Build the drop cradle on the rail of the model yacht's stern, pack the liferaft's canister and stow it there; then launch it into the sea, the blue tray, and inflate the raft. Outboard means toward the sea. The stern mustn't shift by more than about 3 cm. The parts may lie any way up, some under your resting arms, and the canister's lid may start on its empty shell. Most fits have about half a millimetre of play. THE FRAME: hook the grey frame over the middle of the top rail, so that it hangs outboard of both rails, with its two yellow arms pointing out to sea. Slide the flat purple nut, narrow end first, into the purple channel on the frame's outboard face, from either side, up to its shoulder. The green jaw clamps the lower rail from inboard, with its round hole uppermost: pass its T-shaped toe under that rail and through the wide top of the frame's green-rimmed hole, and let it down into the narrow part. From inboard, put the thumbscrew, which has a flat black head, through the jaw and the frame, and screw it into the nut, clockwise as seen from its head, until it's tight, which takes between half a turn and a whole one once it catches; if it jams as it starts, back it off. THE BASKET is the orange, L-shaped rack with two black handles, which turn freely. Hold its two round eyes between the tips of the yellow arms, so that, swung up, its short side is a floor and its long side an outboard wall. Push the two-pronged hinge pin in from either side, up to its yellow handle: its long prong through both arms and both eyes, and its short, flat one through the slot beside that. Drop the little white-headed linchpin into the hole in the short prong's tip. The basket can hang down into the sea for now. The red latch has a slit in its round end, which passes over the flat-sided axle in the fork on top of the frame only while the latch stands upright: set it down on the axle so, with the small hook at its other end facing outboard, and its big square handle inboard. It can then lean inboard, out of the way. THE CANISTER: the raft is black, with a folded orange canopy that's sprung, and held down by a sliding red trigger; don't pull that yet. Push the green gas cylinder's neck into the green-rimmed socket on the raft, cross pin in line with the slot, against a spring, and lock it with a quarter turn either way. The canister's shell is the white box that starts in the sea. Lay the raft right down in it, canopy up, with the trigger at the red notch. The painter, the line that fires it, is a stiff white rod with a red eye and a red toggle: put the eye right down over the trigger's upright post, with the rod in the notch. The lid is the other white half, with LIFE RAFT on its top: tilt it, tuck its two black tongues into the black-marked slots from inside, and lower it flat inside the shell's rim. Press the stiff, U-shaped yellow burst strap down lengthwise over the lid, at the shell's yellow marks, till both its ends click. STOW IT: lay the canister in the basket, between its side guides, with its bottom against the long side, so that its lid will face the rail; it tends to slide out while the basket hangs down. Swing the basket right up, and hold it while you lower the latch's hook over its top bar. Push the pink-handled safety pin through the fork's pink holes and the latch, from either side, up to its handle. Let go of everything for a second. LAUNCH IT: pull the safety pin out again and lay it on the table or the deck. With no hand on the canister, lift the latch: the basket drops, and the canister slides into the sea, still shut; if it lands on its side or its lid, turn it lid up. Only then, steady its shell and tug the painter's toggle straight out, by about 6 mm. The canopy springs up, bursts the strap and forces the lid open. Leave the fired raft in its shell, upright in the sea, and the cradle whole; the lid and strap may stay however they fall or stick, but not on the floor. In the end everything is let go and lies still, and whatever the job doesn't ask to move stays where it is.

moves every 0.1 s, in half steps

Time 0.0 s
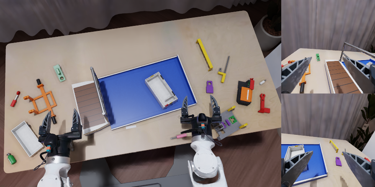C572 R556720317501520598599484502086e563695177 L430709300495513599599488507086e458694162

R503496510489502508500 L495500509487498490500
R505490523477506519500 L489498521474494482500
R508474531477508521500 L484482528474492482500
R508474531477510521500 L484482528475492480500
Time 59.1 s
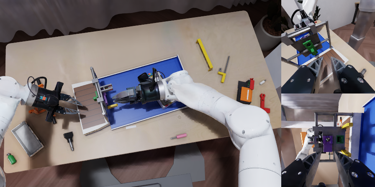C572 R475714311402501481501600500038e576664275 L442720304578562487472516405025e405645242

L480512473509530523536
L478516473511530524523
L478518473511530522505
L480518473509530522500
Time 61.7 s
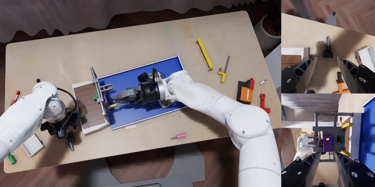C572 R475714311402501481501600500038e576664275 L425741286498597476407489466053e401637239

L503524492505508505500
L503524490503508505500
L505516493
L503514496
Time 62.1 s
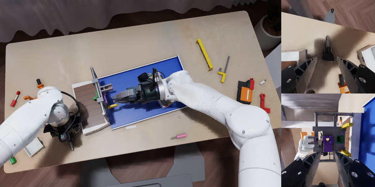C572 R475714311402501481501600500038e576664275 L425745285494598479406488469053e401638239

L501514496
L499516496
L498514498
L498512498
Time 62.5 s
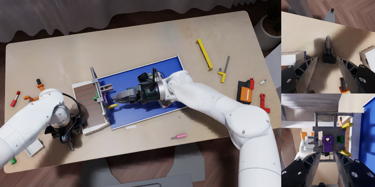C572 R475714311402501481501600500038e576664275 L426747284494598479405488470053e402639239

L498508500
L500506500502500500460
L500502500502500500460
L500500498500500500460
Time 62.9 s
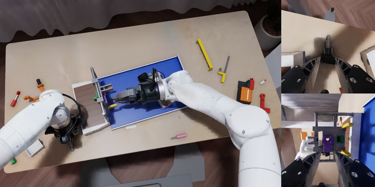C572 R475714311402501481501600500038e576664275 L425748284494598480406488470036e402640239

L500500500500500500465
L500500500500500500465
L500500500500500500465
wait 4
L500486500
L500470500
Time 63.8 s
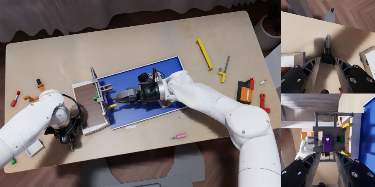C572 R475714311402501481501600500038e576664275 L425747284494598479406487469036e401639238

L500460502
L501460504
L501476504
L501490504
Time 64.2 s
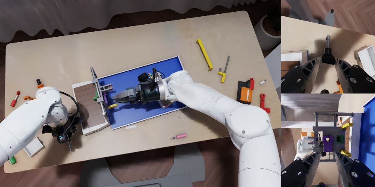C572 R475714311402501481501600500038e576664275 L425741284494598479406488470036e400636236

hold
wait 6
L503484507505486495490
L508470513511472492490
L507464519513466492490
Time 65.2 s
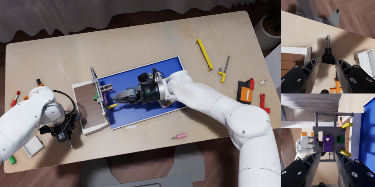C572 R475714311402501481501600500038e576664275 L426737286500599484410493457036e398635233

L510464518514468490490
L509464520514468490490
L511464522514466490490
L515466524514468490490
